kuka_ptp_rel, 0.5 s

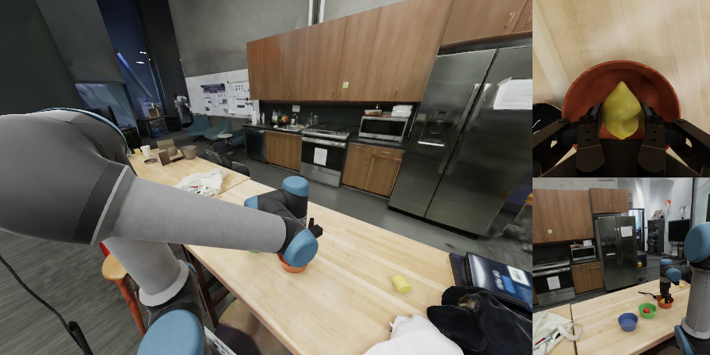R joints -214 -96 130 -125 -90 83, 390 -103 39, 0 0 -100, -89 46 0, 41. Camera -36 -260 576, 77 46 -44, 50 -87 -5

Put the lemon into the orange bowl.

PTP_REL {A1 0.00, A2 -1.16, A3 -1.08, A4 2.26, A5 0.00, A6 0.00}
GRIP(54.8)
